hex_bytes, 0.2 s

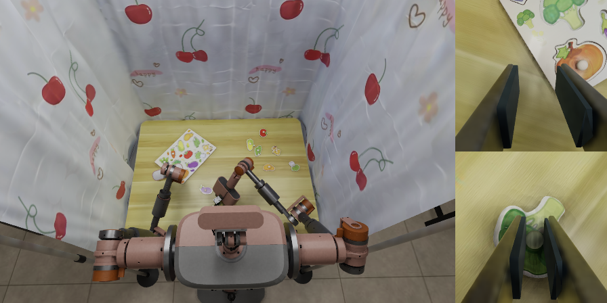R -62 1346 409, -38 88 -30, -63 0 78, 12. L -312 1292 563, -12 94 32, 93 0 36, 26. Camera 1382, -1 88 48, 100 1 0

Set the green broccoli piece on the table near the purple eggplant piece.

82C7DA81781C8157D7E40800800800800800800AB4
